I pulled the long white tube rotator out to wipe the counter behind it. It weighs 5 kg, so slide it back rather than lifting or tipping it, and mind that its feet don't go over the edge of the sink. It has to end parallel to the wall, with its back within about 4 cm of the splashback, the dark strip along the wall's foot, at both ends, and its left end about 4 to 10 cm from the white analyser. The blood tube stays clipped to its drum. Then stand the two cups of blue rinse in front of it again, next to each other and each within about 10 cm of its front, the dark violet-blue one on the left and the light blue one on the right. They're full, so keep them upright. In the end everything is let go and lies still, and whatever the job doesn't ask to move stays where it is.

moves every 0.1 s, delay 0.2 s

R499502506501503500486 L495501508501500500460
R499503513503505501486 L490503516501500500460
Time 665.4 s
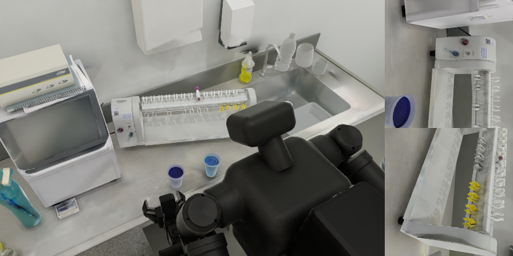C547 R570744447443527578581501559106e642701334 L469741397470525592595501531107e517702271

R497507525505510502489e500527519 L481505532503501501466e460536513
R496508534507514503500e497536526 L475505543504501502485e448546522
R491509539508514504500 L472506553504502503500
R492510543509517504500 L470506556505501502500
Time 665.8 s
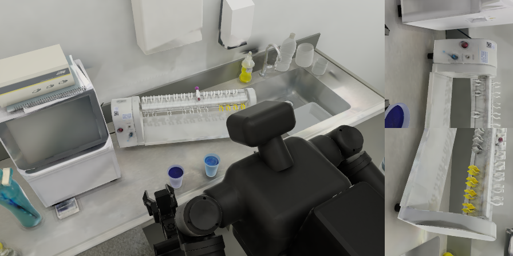C547 R571746454453522585588499548092e640708337 L463744405470523592595500531068e510711275

R492510546509518504500e471546534 L468506557506501502500e460543548
R491509547509518504500e475543542 L468507557506501502500e459535550
R490506544508513503500 L469509557505501503500
R490504542506509503500 L470510557505500502500
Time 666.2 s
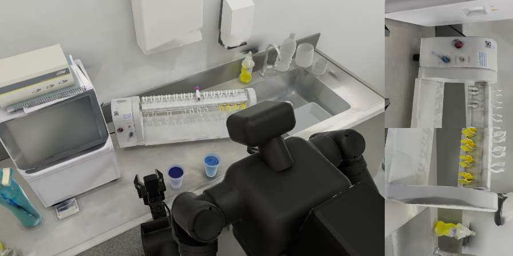C547 R570751471476510597597498524092e630724348 L452748426470517594595500530067e495729292

R493502539504507502500e490521541 L470510557505500502500
R495500538503505501500e500516544 L470511557505500501500e474515558
R492498537 L472511555505500501500e474509557
R493499536 L474511552504501502500
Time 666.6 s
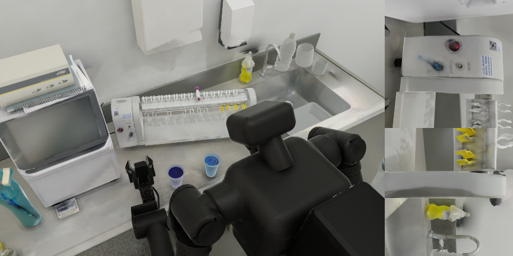C547 R568754485489504599599500511092e623735362 L442753445470512595595501530067e486738311

R496498531e505505536 L481508539503501501500
R498498525e511502535 L486504529
R496498513 L494502515e490498516
R497499504 L498499506e492498505
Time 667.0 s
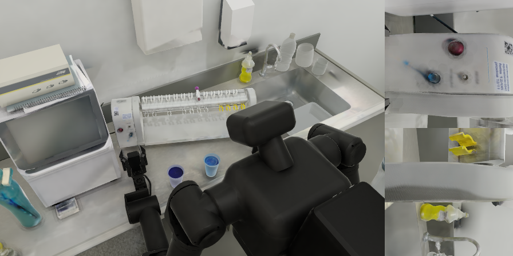C547 R567754500490502600600501510092e623739376 L432759465471506595596500529067e478741332

hold
hold
hold
hold
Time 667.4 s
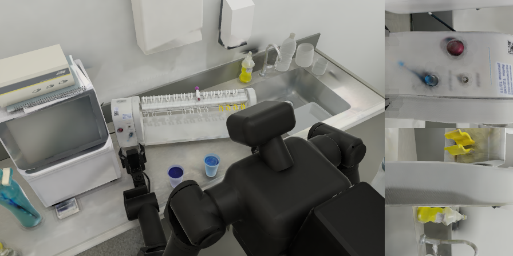C547 R566753502490502599599500510092e625739381 L431759467471506595596500529067e476740335

R499500503 L500500504
R498500508 L499500508
R497500512e505499518 L498499511501499501500
R497499513e507498521 L499499513
R497494513 L500497512e489496508
R497491511501498500500 L500492510e486495504
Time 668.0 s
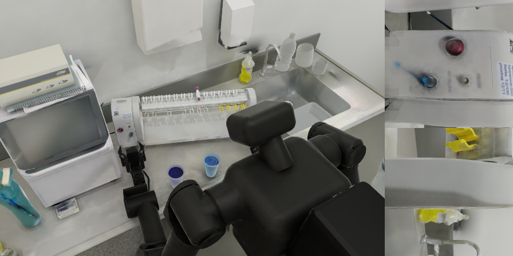C547 R565754504490502600600500510092e625739384 L430759469470506595595500530067e476740337

R498493513 L500493507
R498493517501498500500 L499495507
R497494519501498500500e501498519 L500496508
R496494526501497500500e500498524 L501496507
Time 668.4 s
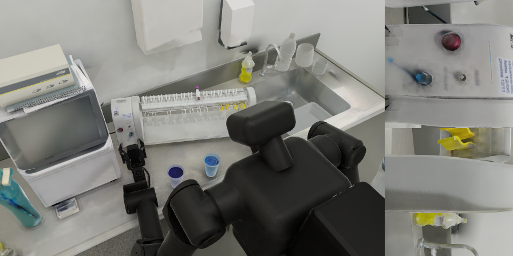C547 R565753508489502599599500511094e626739389 L431758473470506595595500530067e473739340

R497491525502497500500 L501496508
R495495528501496500500e497499523 L501497508e493497505
R499490527 L502497509e492496506
R498494518501498500500 L501497509
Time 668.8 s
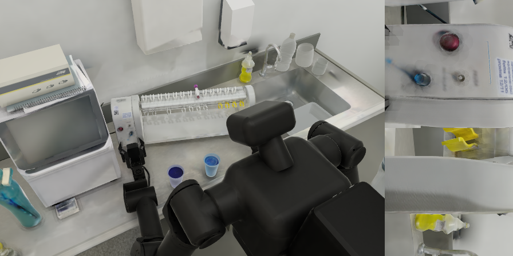C547 R563753513485503599599500515094e627739393 L430758475470505595595500530068e472739341

R498496518 L500498510
R496498523500496500500e495499517 L500498511
R498495524e494499517 L502499512e497497510
R498495527501498499500 L502499512
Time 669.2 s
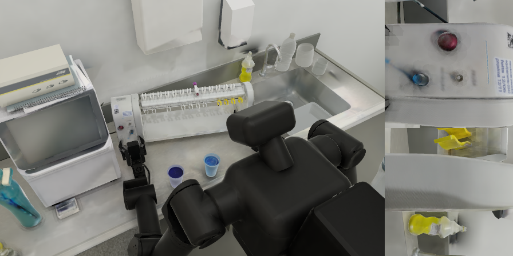C547 R563752518483502598599501517094e626738398 L430758477470505595595501530068e470738344

R499496520 L502503516e495496515
R499497519501499500500 L503497515e494496513
R500497516501498500500 L503498511
R498499522e492499515 L503498510
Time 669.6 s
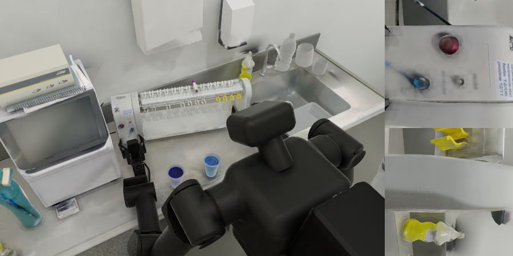C547 R562751525480502598598500520094e624738403 L430758479469505595595500531067e469737346

R500496519500499500500 L502500514e498497513
R500500500 L500500500
R500500500 L500500500500500500500
R500502495 L500497500
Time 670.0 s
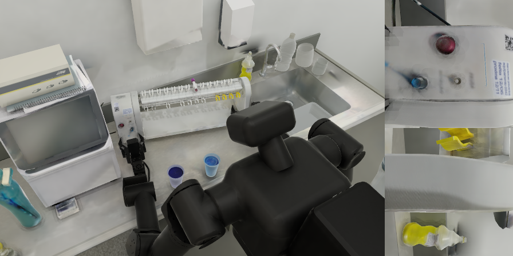C547 R561752527478503597597500522094e624738405 L429758480469505595595501531067e468736346

R500500496 L501498499
R499500497
hold
hold
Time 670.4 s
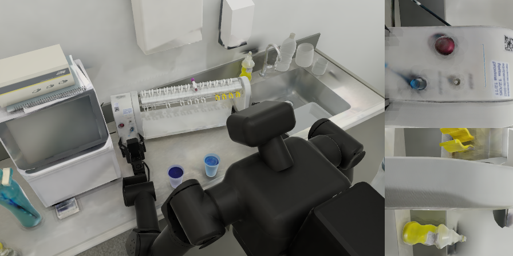C547 R561753527478502597598500522093e624738405 L429757480469504595595501531067e468736346

hold
L504501499
R498500502500501501500 L507502501499501499500
R497496506 L505501504
R497493509500500500500 L502499507
R498493511500498500500 L501498507
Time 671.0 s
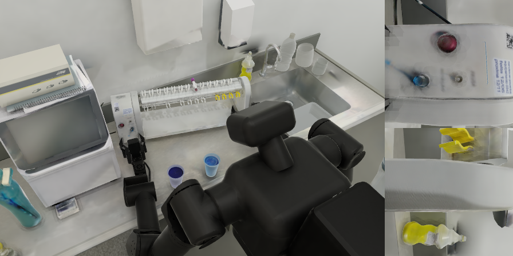C547 R561753527478502598598500522093e623738405 L431758480470505595595500530067e469737346

R496494514 L503499506
R494494517501497500500 L503499505
R494495517 L503499505e495497503
R492497524500496500500e489497519 L503500507e495497506
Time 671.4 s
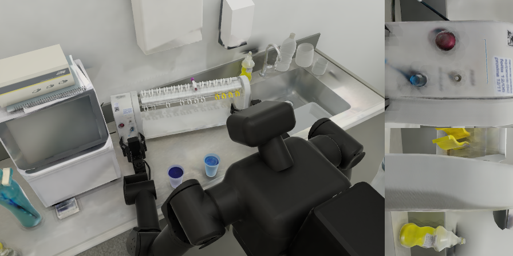C547 R560752530477503597597500523094e622737407 L430757481470506595595500530067e468736347

R493494523500497501500 L503499508
R490498528500495500500e486497522 L502499508
R493491527 L502501512e499497512
R495494516501498501500 L503499513
